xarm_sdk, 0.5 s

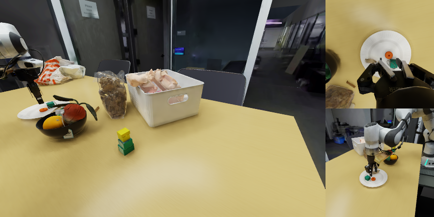R 444 533 64, 0 -3 -100, 28 96 -2, 55. Camera 153 -347 341, 79 40 -46, 44 -90 -2
arm.set_servo_cartesian([444.2, 532.8, 63.5, -178.6, 0.3, 163.6])
arm.set_gripper_position(537)

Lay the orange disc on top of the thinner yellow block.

arm.set_servo_cartesian([443.3, 541.6, 56.6, -179.6, 0.7, 163.1])
arm.set_gripper_position(539)
